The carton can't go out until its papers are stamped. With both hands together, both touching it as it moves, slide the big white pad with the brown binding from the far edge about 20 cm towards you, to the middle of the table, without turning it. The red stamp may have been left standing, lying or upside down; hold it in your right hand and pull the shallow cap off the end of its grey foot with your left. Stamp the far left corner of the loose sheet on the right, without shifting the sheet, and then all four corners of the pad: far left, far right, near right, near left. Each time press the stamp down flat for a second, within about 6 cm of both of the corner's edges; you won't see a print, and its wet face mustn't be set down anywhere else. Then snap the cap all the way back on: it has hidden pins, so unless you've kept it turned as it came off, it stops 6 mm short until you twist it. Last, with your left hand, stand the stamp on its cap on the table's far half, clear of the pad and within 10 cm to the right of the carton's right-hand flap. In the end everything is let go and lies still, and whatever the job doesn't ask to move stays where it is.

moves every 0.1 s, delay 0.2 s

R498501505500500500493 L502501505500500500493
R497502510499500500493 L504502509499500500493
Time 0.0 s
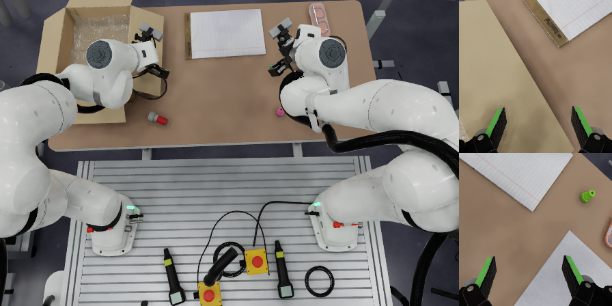C572 R545741415478583552577483561085e596636291 L435745411515587547588510453084e393637289

R493505521498500500487 L509503520499501500487
R491506529497501500493 L513504528498501500493
R489507534497501501487 L516505533498501499487
R489507535497501501492 L516506533498501500493
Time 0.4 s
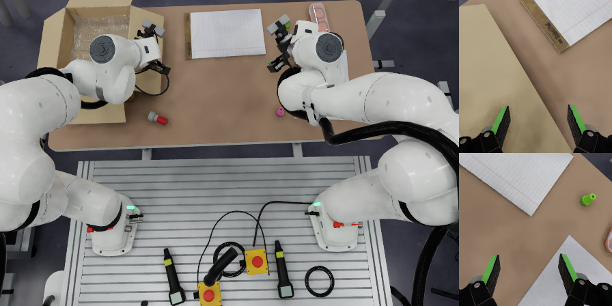C572 R543743422478584550578484561071e594636297 L438746417516588546587509452070e395637295

R490507534497500500487 L515505532498501500486
R488507534497500500493 L515505533498501500490
R488507534497500501487 L516505534498502499485
R489508534497500501492 L516506533498502499492
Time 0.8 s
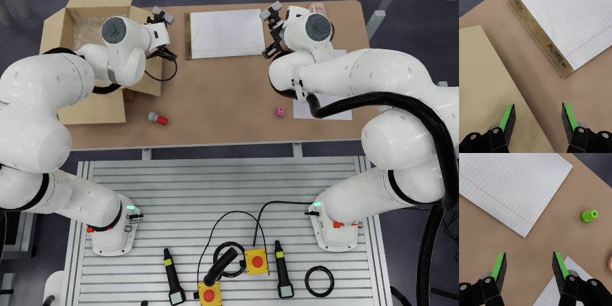C572 R538746435478586546578487561056e589638312 L443749431516589543587508451057e400639309

R489507534496501500487 L515505533498501500486
R489506535496501500493 L515504533498501500493
R489506535497500500487 L515505533498501500487
R489507535497500501493 L515505533498501500493
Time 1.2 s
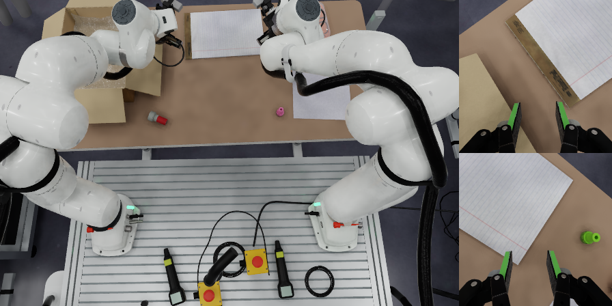C572 R533749449478588542579490561041e584643325 L449751444518590540586506449041e404644322

R489508534497501501487 L516505533498501500487
R488507534497501501493 L516504534498501499493
R489507534497500500485 L515505534498501499487
R489507535496500500490 L515505534498502500493
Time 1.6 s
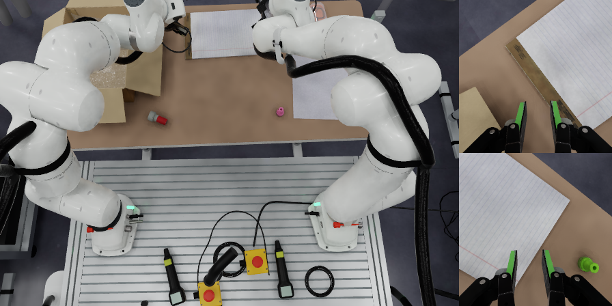C572 R528753464478590539580494560028e580652339 L455754459519591537585504448026e409651335

R489506535496501500485 L516505533498502500487
R489506535497501501493 L517504533498501500493
R489507535497500500486 L515505534498501500487
R489507535497500500493 L515505534498501500493
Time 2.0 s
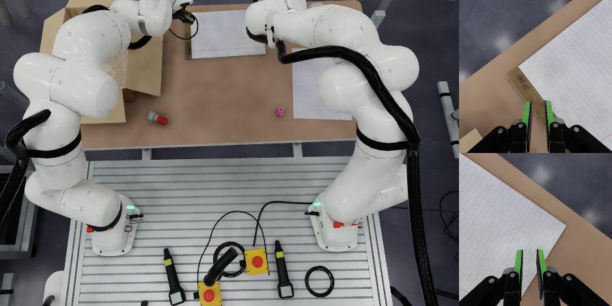C572 R523756477478591534580497560011e576662350 L461757473520592535584502446011e412661346

R490506533497501500490 L514504532498501500489
R492506527 L512504526498501500495
R494505521498500500500 L510502521
R496502512 L505500512
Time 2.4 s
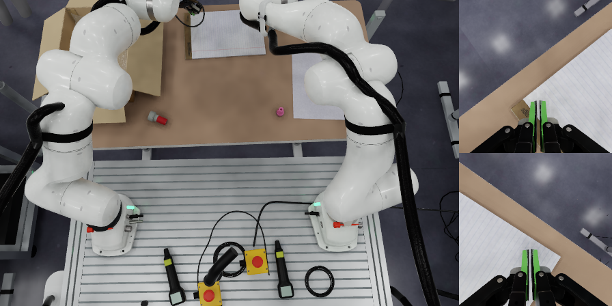C572 R519759488478592532580499559001e573672358 L466759483520592532584501445000e415670354

R498501509 L503502510
R499503508 L502503509
R498505509 L503504511
R498505509 L503504509
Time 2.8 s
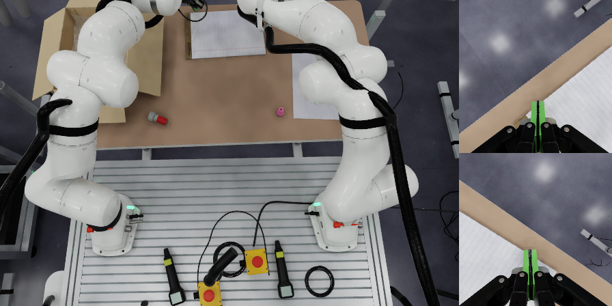C572 R518760492478593530580500560001e572680362 L467760488520593532584500445000e416677358

R499502507 L502502507
R500501506499500500500 L502501506499500500500
R500502505 L501503507
R500503505 L501503507
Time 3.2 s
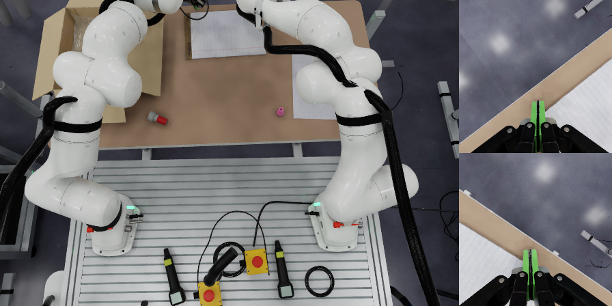C572 R517762495478593530580500560001e571685364 L468762491520593531584500445000e417682360

R500502503 L501503505
L501501502
hold
hold
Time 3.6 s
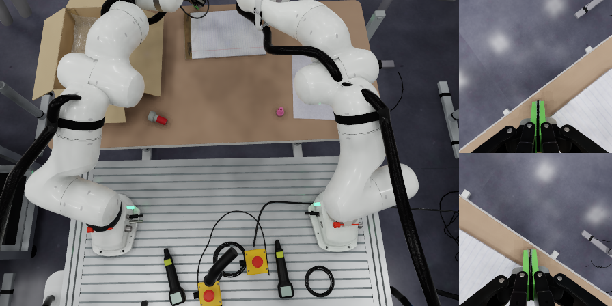C572 R517763496478593530580500560001e571687365 L468763492521593531584500445000e417684362

hold
R500502500 L500502499
R500505499 L500504499
R499507499 L500507499
R499507500 L500507500
R500507500 L500508500
R500508501 L501507500
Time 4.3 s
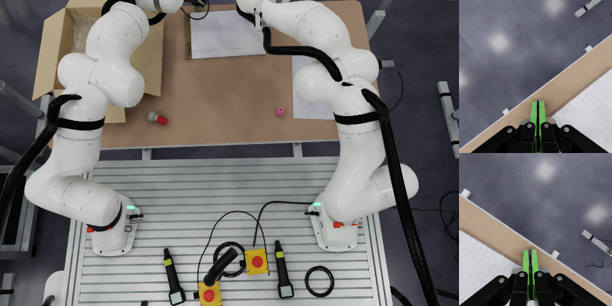C572 R517765496478593529580500560001e571687365 L468765492520593531584500445000e417685362

R500500500 L500500500
hold
hold
hold
L500502500
L500504500
L500506500
L500508500
L500500500
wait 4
R500499499 L500500499
R500499495 L500499495
R500499491 L500499491
R500499483499500499500 L500499481499500501500
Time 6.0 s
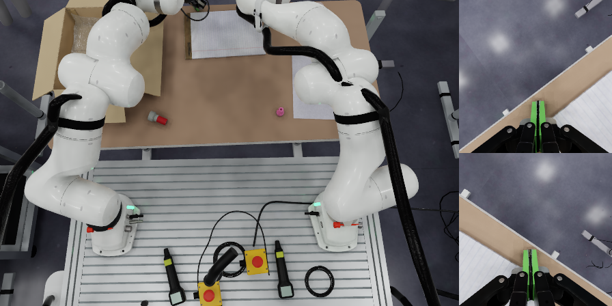C572 R517765495478593530580500560001e571684364 L468765491521593531583500445000e417683361

R500499476 L500499475
R499500469498500498500 L499499469498499501500
R500500466497500498500 L498500466498499502500
R501500465497501498500 L498500465497500502500
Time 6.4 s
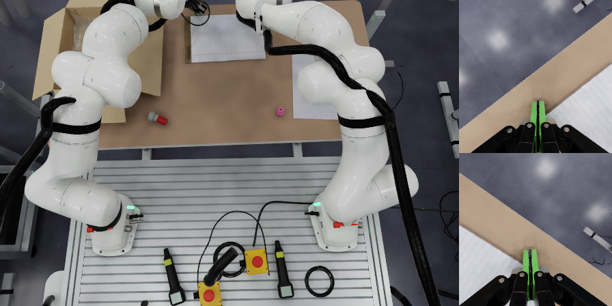C572 R517765486479594528580500560001e572677360 L469765482520594529583499445000e417676357

R501499467498501498500 L499499465498500502500
R501500466498500498500 L498500466498499502500
R500500466497500498500 L498500466498499502500
R501500467498500498500 L499500466498500502500
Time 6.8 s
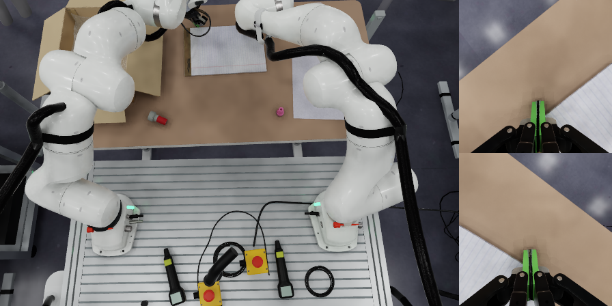C572 R517765470482596523580501560001e572665352 L469765466517596524583499445000e416665348

R502500467498501498500 L498499466498500502500
R501500467498501498500 L498499467498499502500
R501499472498500498500 L498500471498499502500
R501499481 L498500480
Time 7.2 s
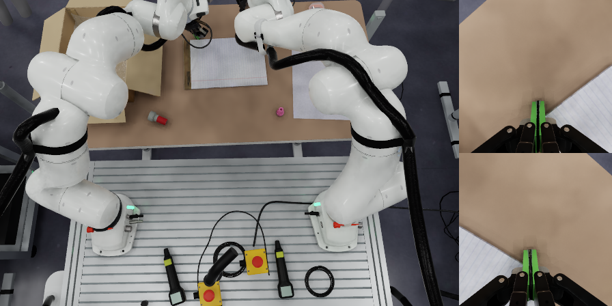C572 R518766457484597520580501560001e573659346 L469765454514597520583499445000e416659342

R502500485499501499500 L498500485
R502500487 L498500486500499501500
R500499487499500499500 L499499486
R500499490 L500499489499500501500
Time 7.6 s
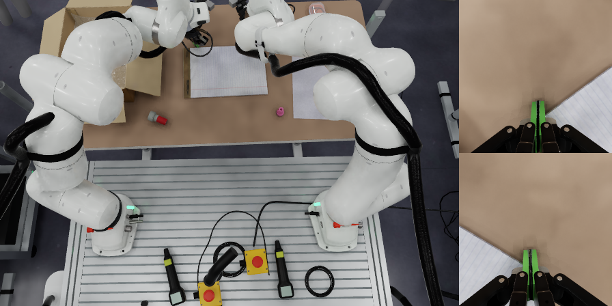C572 R518765449486597518580500560001e574655341 L469766446513597519583500445000e415655338

R501500493499501499500 L499499492
R502500496 L498499494
R501499495 L499499494
R501499494 L499499493
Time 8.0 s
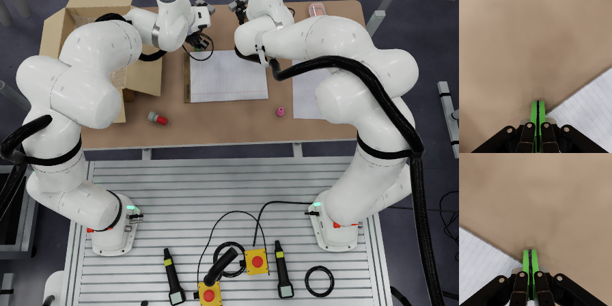C572 R518766446487598517580500560001e574653339 L469765443512598518583500445000e415653335

R501499493499500499500 L500500492499499500500
R501499495 L500499494
L500499497
hold
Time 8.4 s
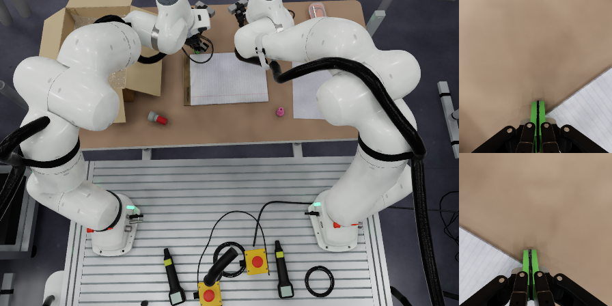C572 R518766443488598516580500560001e574652338 L469765440512598517583499445000e415652334

hold
hold
hold
hold
hold
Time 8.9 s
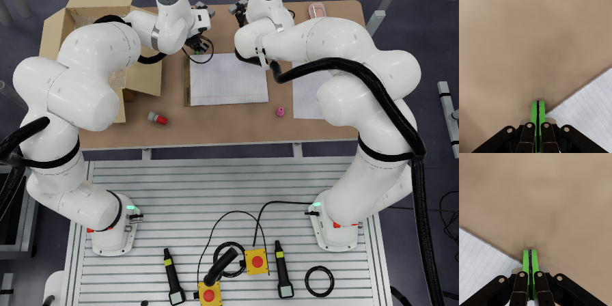C572 R518765444488598516580500560001e574652338 L469765440512598517584499445000e415652334

hold
hold
R499495501500500500514 L500495501
R499491501 L500490502
R496485498498504500515 L498484503502504498514
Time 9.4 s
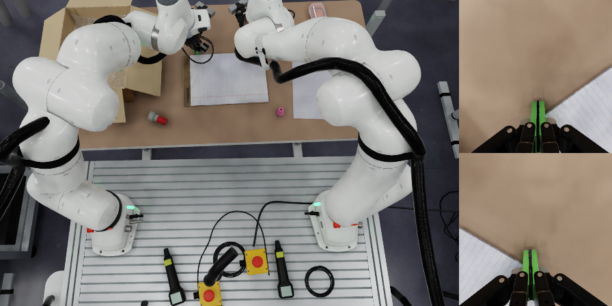C572 R518765444488598516580500560003e574652337 L469765440512598517584499445000e414652333

R493483494497508499506 L497481502503507496511
R486485488495513498518 L495484501504511492518
R484489484494517498514 L494488499506514490509
R483492482493518497527 L494491499507515488516
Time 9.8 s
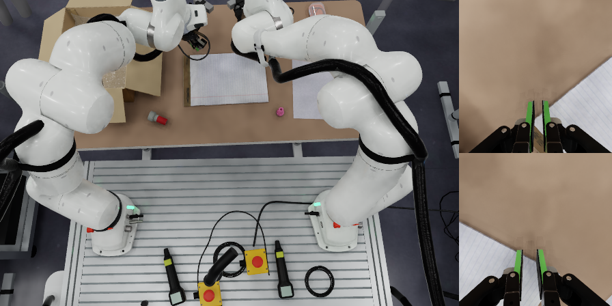C572 R515758441490599513587502550021e573651335 L468758441518596520578498438012e411649331

R484492483493518497517 L494491498507515488509
R483492483493518497529 L495488498506516488517
R482493484494518498522 L495488499506516488509
R482493483493518498519 L495489498506515488517
